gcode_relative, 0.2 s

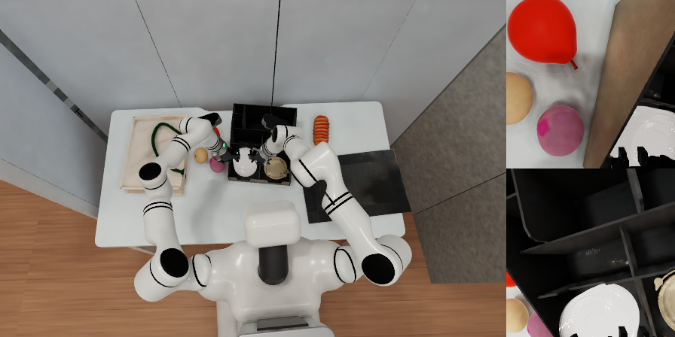R 418 23 96, 12 27 -96, -35 -89 -30, 17. L 427 106 95, 3 -30 -95, 10 -95 30, 17. Camera -40 37 1278, 34 0 -94, -4 -100 -1

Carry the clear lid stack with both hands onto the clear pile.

T1 G91 G1 X0.5 Y0.8 Z2.0 A0.1 B-0.1 C-0.3 S20.1
T2 G91 G1 X0.2 Y0.8 Z1.2 A0.0 B0.0 C-0.2 S19.8
